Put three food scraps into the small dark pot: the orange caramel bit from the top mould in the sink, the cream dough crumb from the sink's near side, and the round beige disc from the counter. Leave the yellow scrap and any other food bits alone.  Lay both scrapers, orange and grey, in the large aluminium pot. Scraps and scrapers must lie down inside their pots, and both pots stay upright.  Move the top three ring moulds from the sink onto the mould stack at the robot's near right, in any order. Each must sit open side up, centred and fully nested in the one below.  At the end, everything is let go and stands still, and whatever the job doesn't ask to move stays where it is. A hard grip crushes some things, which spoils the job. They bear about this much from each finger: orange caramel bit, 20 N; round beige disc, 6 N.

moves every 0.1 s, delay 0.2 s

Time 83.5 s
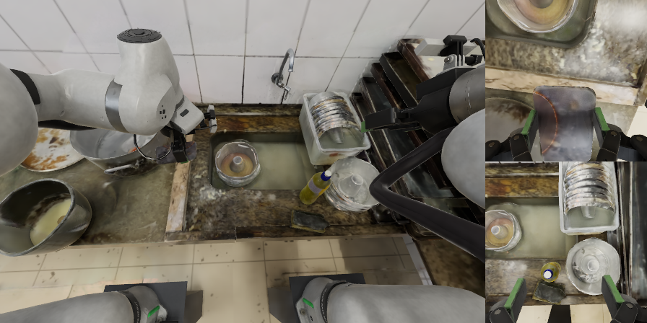C559 R583584326497587550600500505091e575543175 L460634339500600500522500402070e441516234

L471501521
L471501521500503500490
L470500520500504501490
L471500519499503501490
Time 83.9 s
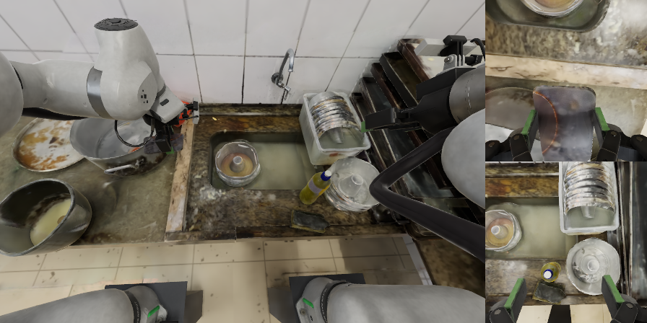C559 R583584326497587550600500505091e575543175 L448634348500600500517500401070e438516241

L472500520499503500490
L471500521500503500490
L470501520500503500490
L471501520500503500490
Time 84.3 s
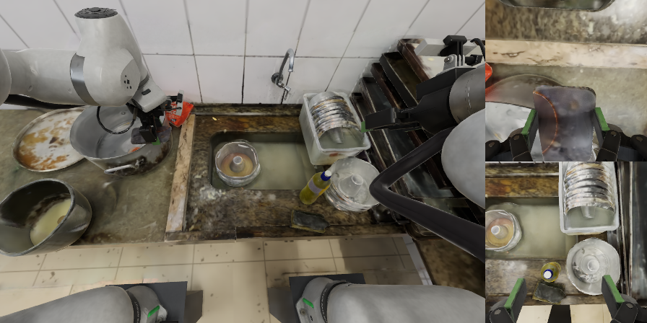C559 R583584326497587550600500505091e575543175 L436634356500600500512500401070e434517248

L471500521500503500490
L470500520500503501490
L471501520499503501490
L471501521499503500490
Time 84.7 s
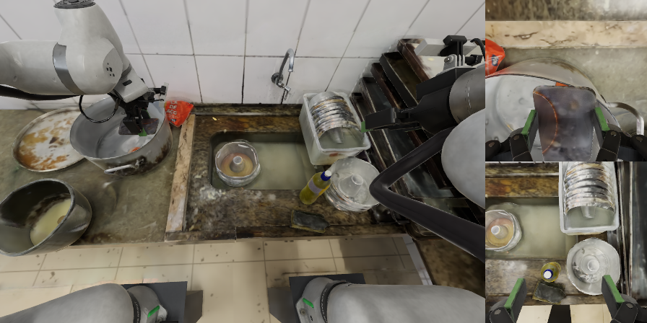C559 R583584326497587550600500505091e575543175 L424634364500600501508501400070e430519255

L470501521500503500490
L469501520500504501490
L471502519500504501490
L471503520499503500490
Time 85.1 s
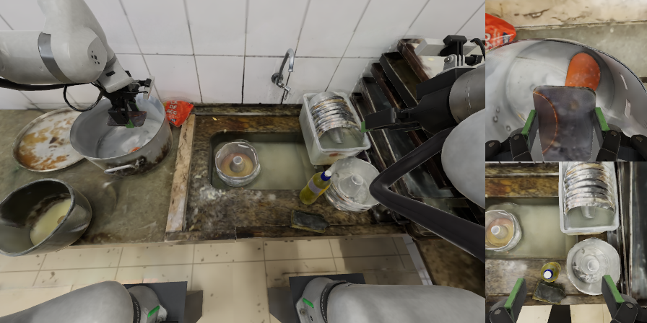C559 R583584326497587550600500505091e575543175 L412634372500600500503500400070e425523262

L471510519499503500490
L472515519500504501490
L475518518500504501490
L480523514
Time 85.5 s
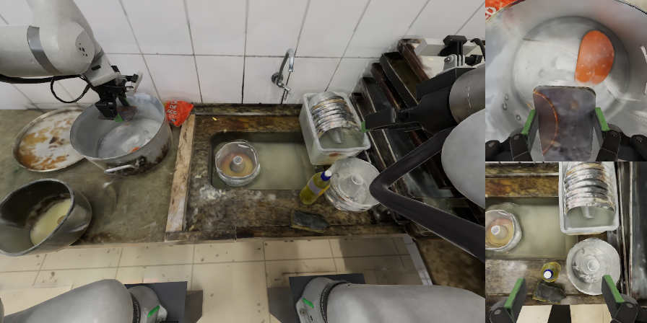C559 R583584326497587550600500505091e575543175 L401637380500600500497500400070e420527270

L484529511
L487532510
L490533507
L494534504
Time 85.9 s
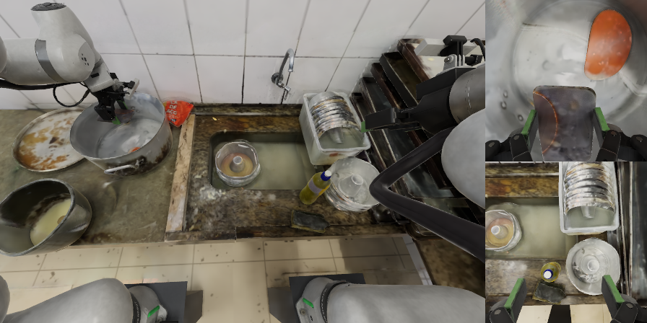C559 R583584326497587550600500505091e575543175 L393647385500600500495500400070e415533278

L497535502
L498535502
L498532501
L498528501
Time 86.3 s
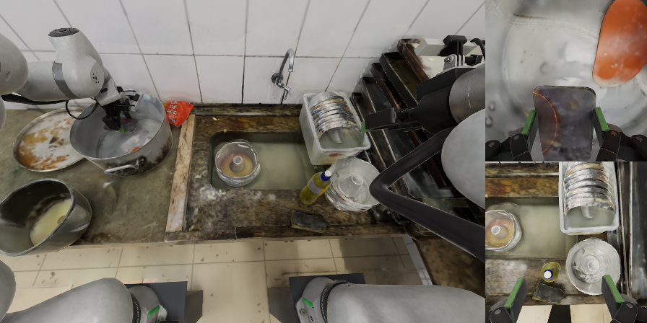C559 R583584326497587550600500505091e575543175 L392661386500600499495499400070e412539284

L498516501
L498512501
L499512501
L499517501
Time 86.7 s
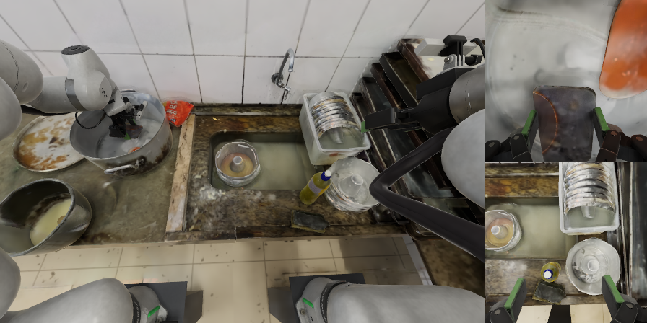C559 R583584326497587550600500505091e575543175 L392671386500600500495500400070e410543287

L498515502
L497509502
L498507501
L499508501
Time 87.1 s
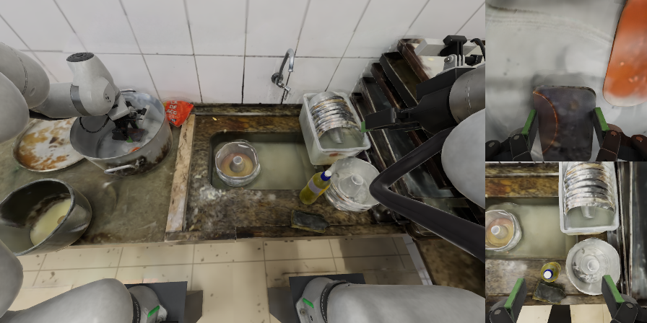C559 R583584326497587550600500505091e575543175 L392676386500600500495500400070e410545289

L499509501
L498509501
L498507501
L498504501
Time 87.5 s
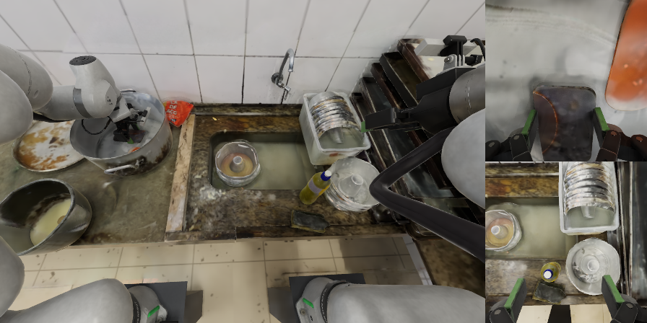C559 R583584326497587550600500505091e575543175 L392679386500600500495500400070e409546290

L498502501
L498501501
hold
hold
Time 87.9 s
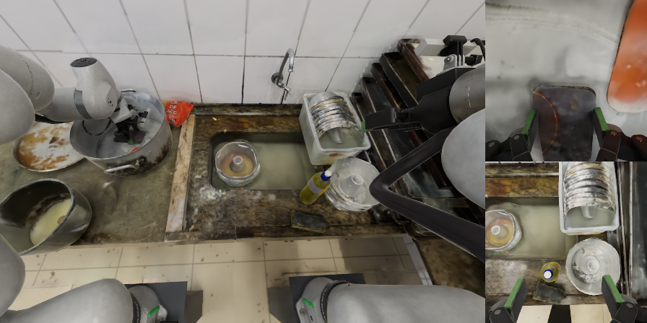C559 R583584326497587550600500505091e575543175 L391680386500600500495500400070e409547291

hold
L500500500500500500520
L500499500500500500520
L500492500500500500520
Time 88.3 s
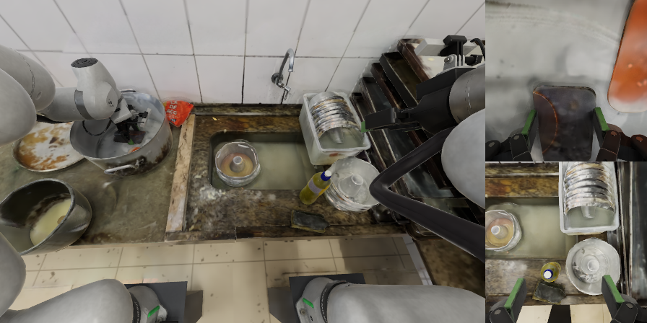C559 R583584326497587550600500505091e575543175 L391680386499600500495500400070e409547291

L500486500500500500509
L501472499
L502463498
L502453497
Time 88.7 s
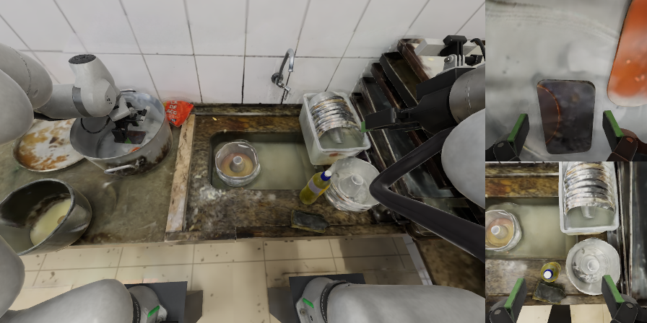C559 R583584326497587550600500505091e575543175 L391676387499600500495500400090e410545289

L501448496
L502447494
L502447492
L502448489
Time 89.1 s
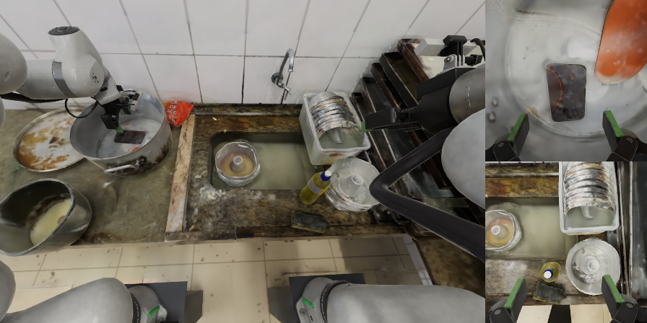C559 R583584326497587550600500505091e575543175 L391656387498600500495500400090e413537282

L502449486
L502449482
L503450480
L503450480
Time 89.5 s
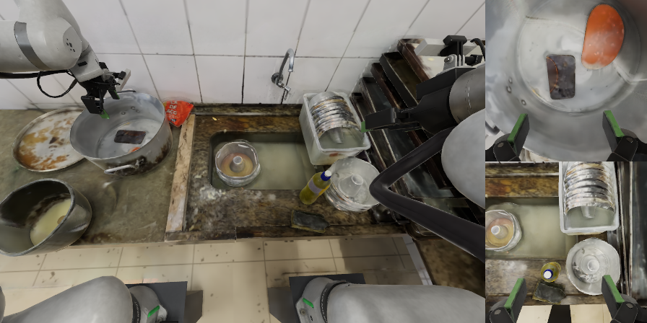C559 R583584326497587550600500505091e575543175 L391633383499600500495500400090e417529272

L503451481
L503451481
L503450481
L502471489
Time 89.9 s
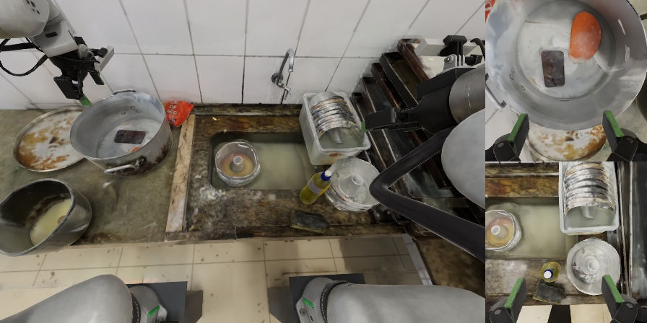C559 R583584326497587550600500505091e575543175 L391612375499600500495500400090e421522261

L501493496
L501508502
L501503501
L501498499
